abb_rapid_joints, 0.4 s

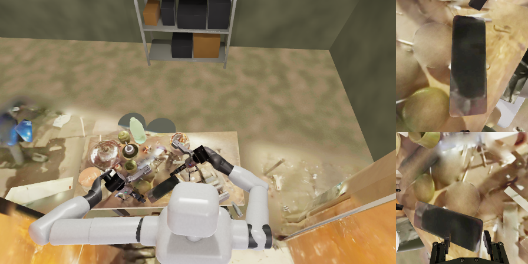R joints 54 15 -66 -86 112 65 -35, 364 128 84, -7 57 -82, 68 -58 -46, 53. L joints -31 100 63 -125 -59 43 -29, 222 305 48, 2 -33 -95, -73 -65 21, 0. Camera -120 -4 1319, 53 1 -85, 5 -100 2
T_ROB_R: MoveAbsJ [53.7,15.2,-65.7,-86.2,111.7,64.8,-34.5], vmax, fine, tool0;
T_ROB_R: g_MoveTo 53.0;
T_ROB_L: MoveAbsJ [-30.9,100.3,62.9,-125.1,-59.0,42.8,-29.3], vmax, fine, tool0;
T_ROB_L: g_MoveTo 0.0;

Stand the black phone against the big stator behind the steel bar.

T_ROB_R: MoveAbsJ [57.3,13.5,-71.1,-79.4,130.3,57.2,-43.2], vmax, fine, tool0;
T_ROB_R: g_MoveTo 60.4;
